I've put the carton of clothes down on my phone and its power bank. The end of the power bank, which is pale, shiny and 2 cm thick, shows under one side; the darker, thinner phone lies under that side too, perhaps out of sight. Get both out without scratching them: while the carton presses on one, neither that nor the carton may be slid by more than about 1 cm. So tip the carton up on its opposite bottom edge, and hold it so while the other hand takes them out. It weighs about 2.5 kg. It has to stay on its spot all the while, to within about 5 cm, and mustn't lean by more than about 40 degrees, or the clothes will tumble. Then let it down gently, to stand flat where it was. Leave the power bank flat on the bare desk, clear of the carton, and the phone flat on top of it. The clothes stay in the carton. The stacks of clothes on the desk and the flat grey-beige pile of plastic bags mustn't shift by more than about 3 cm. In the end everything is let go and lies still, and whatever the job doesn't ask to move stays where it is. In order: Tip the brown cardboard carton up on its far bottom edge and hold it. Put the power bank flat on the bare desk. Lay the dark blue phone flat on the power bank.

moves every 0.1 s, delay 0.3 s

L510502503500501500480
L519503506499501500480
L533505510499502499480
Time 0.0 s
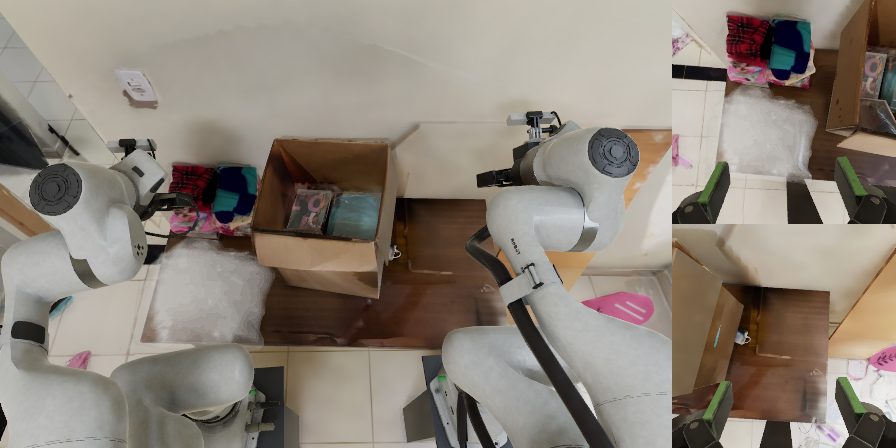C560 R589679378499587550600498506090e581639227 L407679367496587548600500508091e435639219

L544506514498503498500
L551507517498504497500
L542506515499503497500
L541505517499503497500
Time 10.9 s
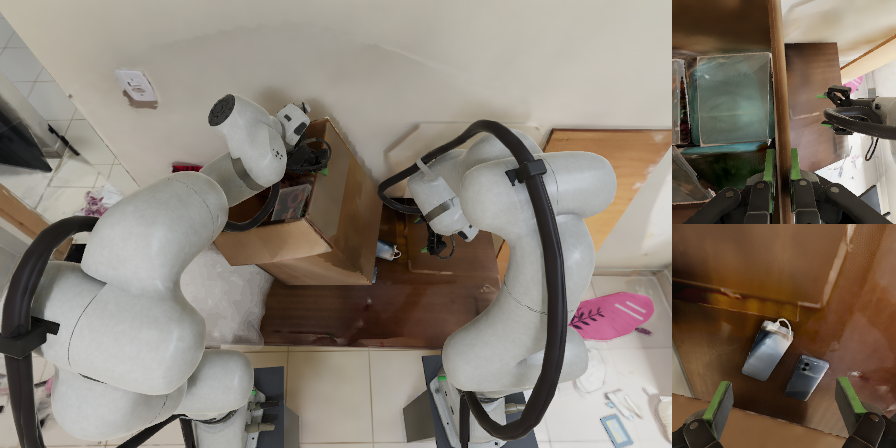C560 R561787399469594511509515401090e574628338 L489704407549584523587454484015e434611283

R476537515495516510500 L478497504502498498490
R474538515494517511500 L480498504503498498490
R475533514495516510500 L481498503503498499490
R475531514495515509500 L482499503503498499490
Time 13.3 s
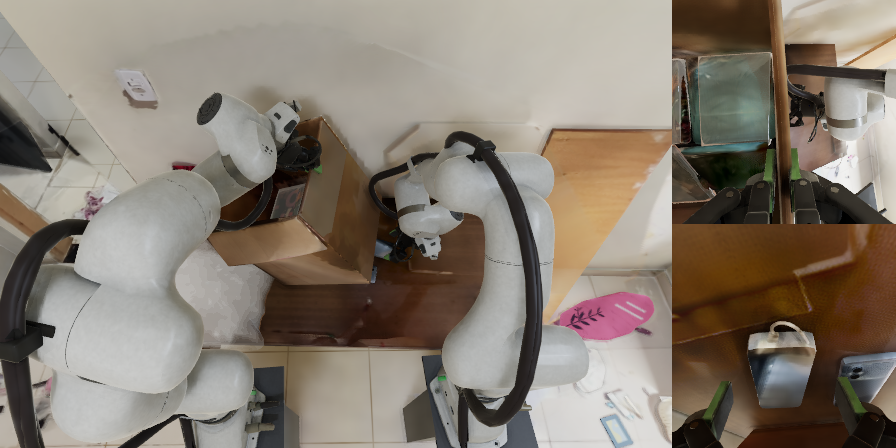C560 R541816407455588512472499404090e573655361 L486704407550583523586452485015e433611282

L482499503503498499490
L482499503503498499490
L482499503503498499490
L482499503503498499490
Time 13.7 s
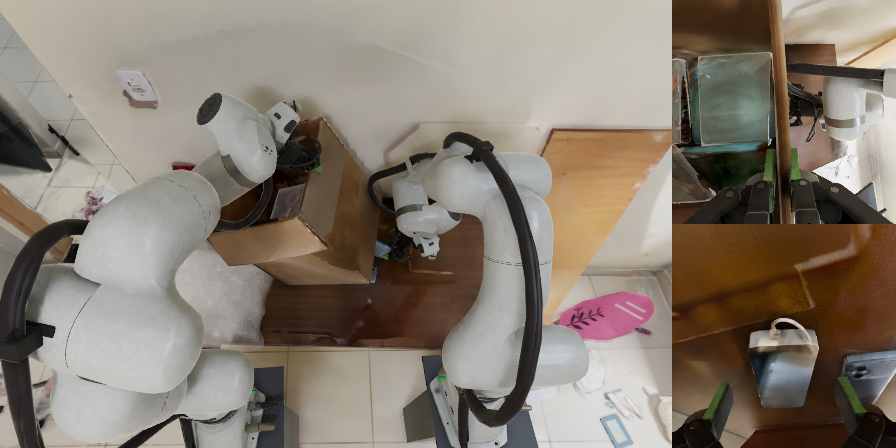C560 R540816407455589512471499404090e572656361 L486704407550583523586452485015e433611282

R493505503502501504500 L482499503503498499490
R486510505503503508500 L482499503503498499490
R481514506503503510500 L482499503503498499490
R482514506502503510500 L482499503503498499490
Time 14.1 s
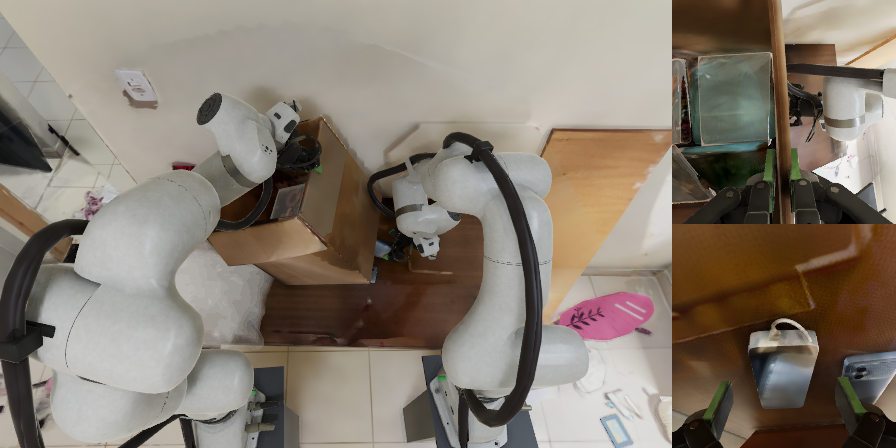C560 R540816408455589513471500404090e572657361 L486704407550583523586452485015e433611282

R485512507501502508500 L482499503503498499490
R487509508501502507500 L482499503503498499490
R487505508501501506500 L482499503503498499490
R488503507501501506500 L482499503503498499490
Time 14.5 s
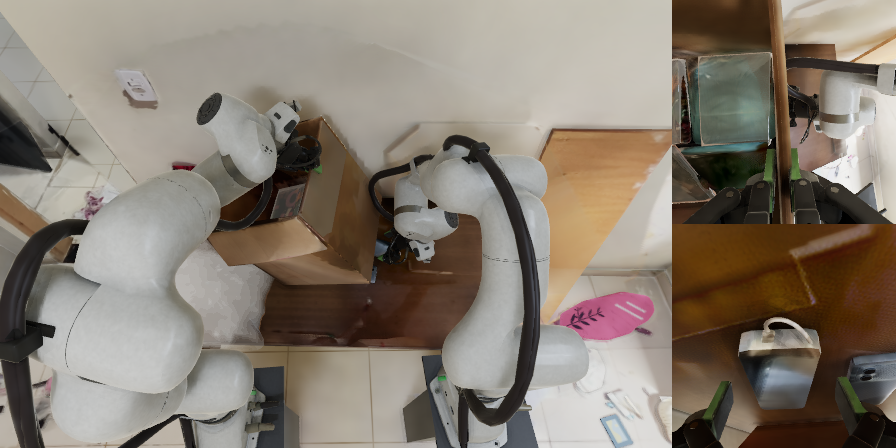C560 R535821408451585516469500405090e572660363 L486704407550583523586452485015e433611282

R489503506501501505500 L482499503503498499490
R492501504501501505500 L482499503503498499490
R492502504501501504500 L482499503503498499490
R492502504501500504500 L482499503503498499490
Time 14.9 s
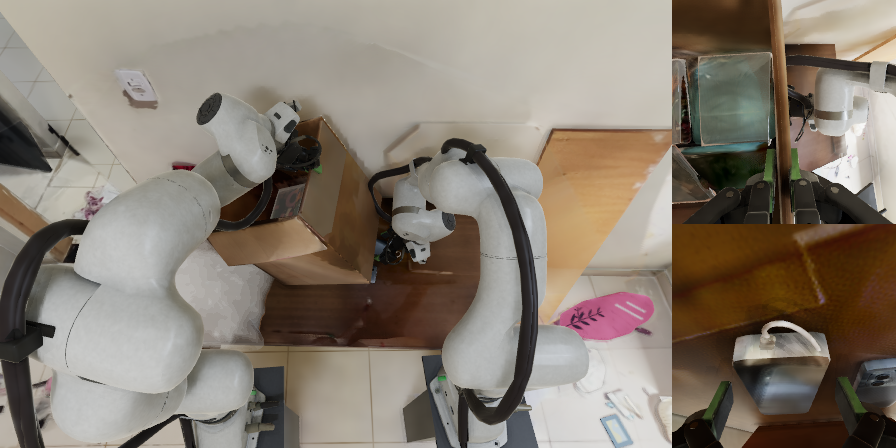C560 R532823410449584517468500405090e572664364 L486704407550583523586452485015e433611282

R493501503501500503500 L482499503502498499490
R494500502500500503500 L482499503502498499490
R496499502500500503500 L482499503502498499490
R497498501 L482499503502498499490
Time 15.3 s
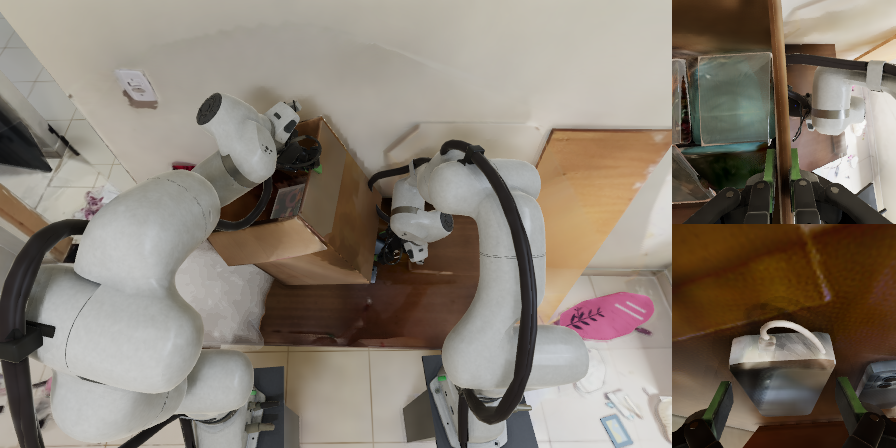C560 R531824411448583518468500405090e572665365 L486704407550583523586452485015e433611282

R497498501 L482499503502498499490
R497498501 L482499503502498499490
R498498501 L482499503502498499490
L482499503502498499490
L482499503502498499490
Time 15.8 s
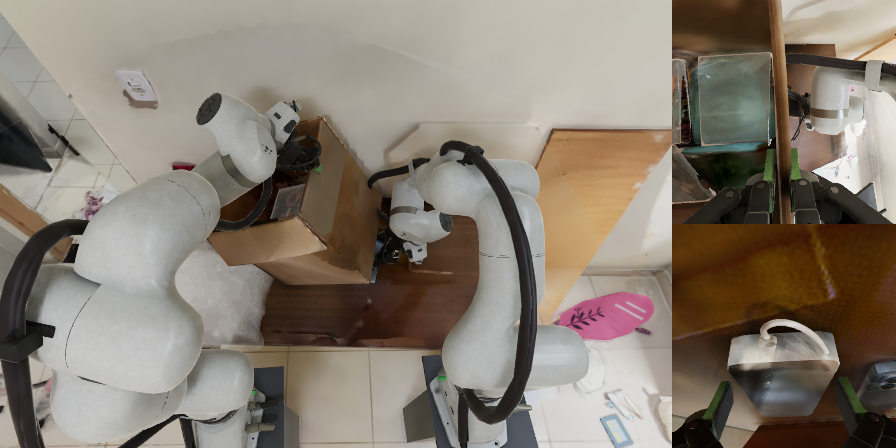C560 R530824411447583518468500405090e572666365 L486704407550583523586452485015e433611282

L482499503502498499490
L482499503502498499490
L482499503502498499490
R499500498 L482499503502498499490
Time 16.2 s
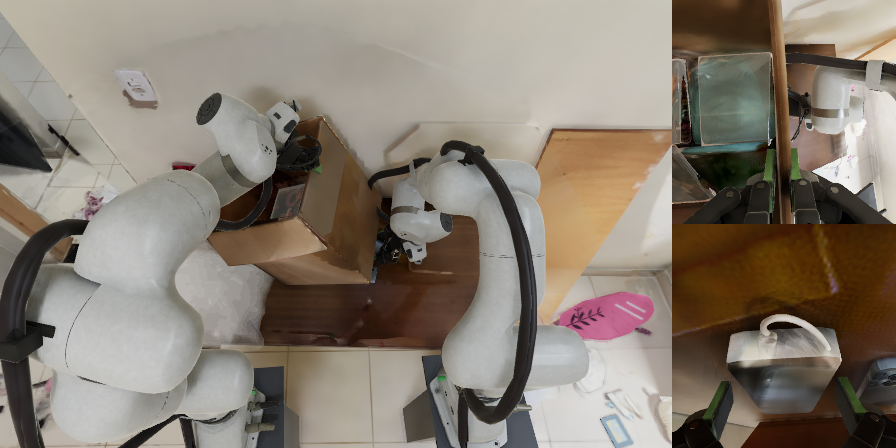C560 R530824411446582519467500405090e572666365 L486704407550583523586452485015e433611282

R499500498 L483499503502498499490
R499500498 L483499503502498499490
R500500498 L483499503502498499490
R500500498 L483499503502498499490
L483499503502498499490
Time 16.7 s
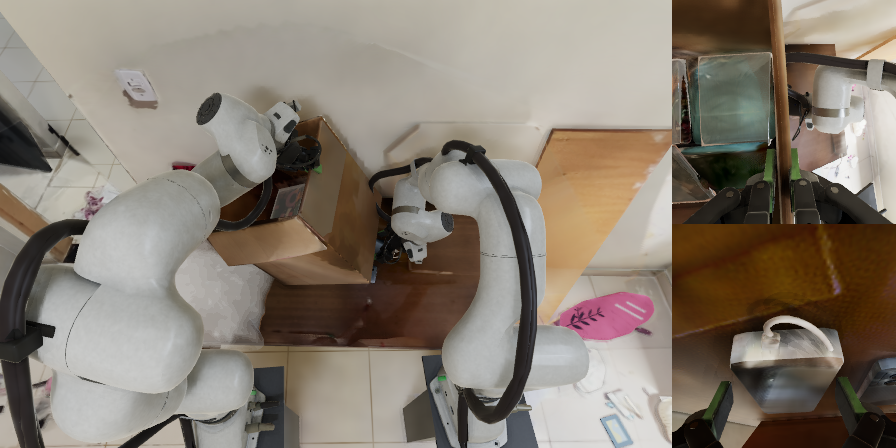C560 R530824412446582519468500405090e573666365 L486704407550583523586452485015e433611282

L483499503502498499490
R500500499500501500460 L483499503502498499490
R500500499500501500460 L483499503502498499490
R500499499500501500460 L483499503502498499490
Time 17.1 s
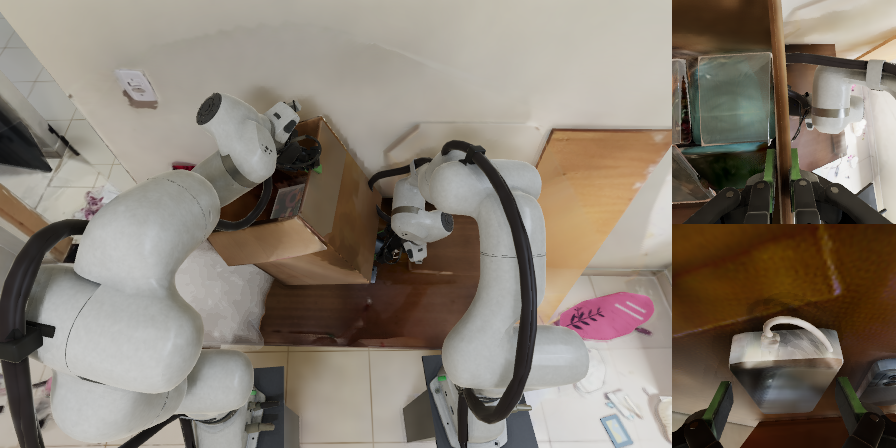C560 R530824411446582518468500405090e573666365 L486704407550583523586452485015e433611282

R500499499500501500460 L483499503502498499490
R501499499500501500460 L483499503502498499490
R501499499500501500460 L483499503502498499490
R501499499500501500460 L483499503502498499490
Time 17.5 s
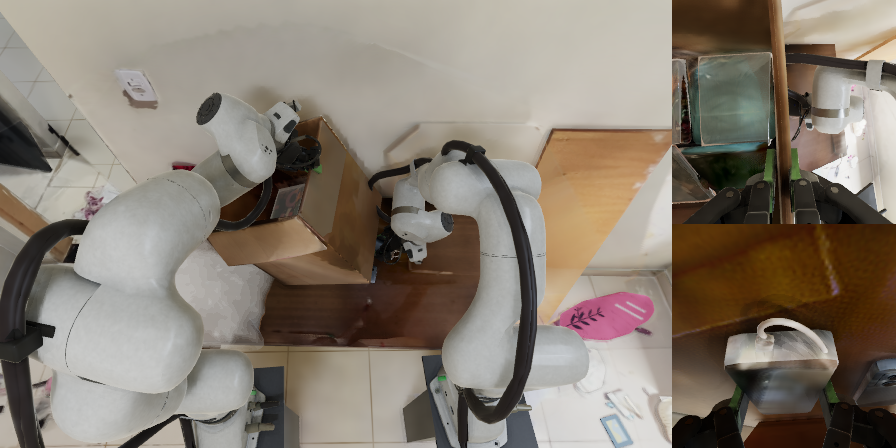C560 R530824411446582518468500405063e573666365 L486704407550583523586452485015e433611282

L483499503502498499490
L483499503502498499490
L483499503502498499490
L483499503502498499490
L483499503502498499490
L483499503502498499490
